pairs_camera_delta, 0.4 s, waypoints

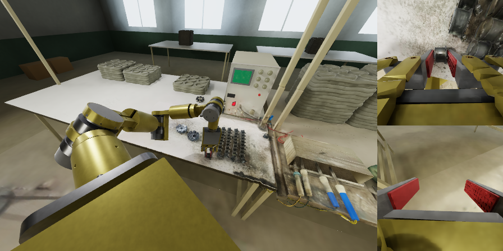R 711 730 588, 59 19 79, 62 51 -59, 83. L 117 175 768, 0 77 64, 100 3 -3, 25. Base. Head 50 40. Camera 651, 1 -77 -64

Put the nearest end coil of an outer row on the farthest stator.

R: position x=-1 y=+0 z=+0 rotation rx=+0.2 ry=-0.1 rz=+0.1 | L: position x=-6 y=-11 z=-6 grip=-25 | base forward=+0 left=+0 turn_left=+0.0 | head pan=-0.1 tilt=+0.0
